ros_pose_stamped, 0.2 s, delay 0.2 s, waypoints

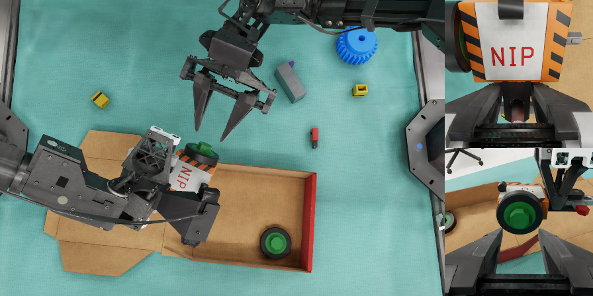R 9 15 159, -83 37 -41, 42 91 -2, 38. L -47 98 127, 38 -18 -91, -83 37 -42, 28. Camera -160 13 786, 22 -2 -98, -1 -100 2
right_pose: {position: {x: 0.0093, y: 0.0148, z: 0.1592}, orientation: {x: -0.184, y: -0.820, z: -0.108, w: 0.532}}
right_gripper: {position: 0.0385}
left_pose: {position: {x: -0.0469, y: 0.0981, z: 0.1269}, orientation: {x: -0.531, y: 0.821, z: -0.180, w: 0.113}}
left_gripper: {position: 0.0280}

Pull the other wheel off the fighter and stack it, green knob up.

right_pose: {position: {x: -0.0080, y: 0.0208, z: 0.1537}, orientation: {x: -0.183, y: -0.825, z: -0.107, w: 0.524}}
right_gripper: {position: 0.0401}
left_pose: {position: {x: -0.0468, y: 0.0981, z: 0.1275}, orientation: {x: -0.533, y: 0.819, z: -0.179, w: 0.113}}
left_gripper: {position: 0.0000}
